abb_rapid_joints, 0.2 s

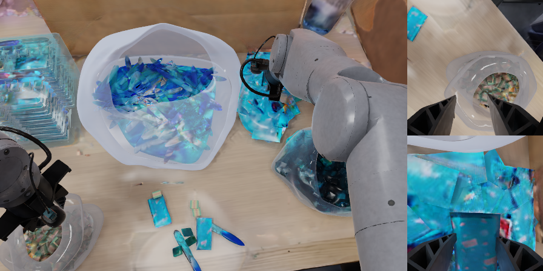R joints -2 -79 -81 -36 90 7 25, 644 -282 76, 45 -7 -89, 84 -29 45, 33. L joints -53 -38 68 -124 -19 5 -57, 307 233 222, 0 0 -100, -74 68 0, 30. Camera 97 -15 843, 46 -7 -88, -14 -99 0
T_ROB_R: MoveAbsJ [-2.3,-79.2,-81.2,-35.6,90.4,7.0,24.9], vmax, fine, tool0;
T_ROB_R: g_MoveTo 33.3;
T_ROB_L: MoveAbsJ [-52.5,-38.1,67.8,-124.2,-19.0,5.2,-56.8], vmax, fine, tool0;
T_ROB_L: g_MoveTo 29.6;

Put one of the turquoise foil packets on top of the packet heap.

T_ROB_R: g_MoveTo 52.4;
T_ROB_L: g_MoveTo 29.3;
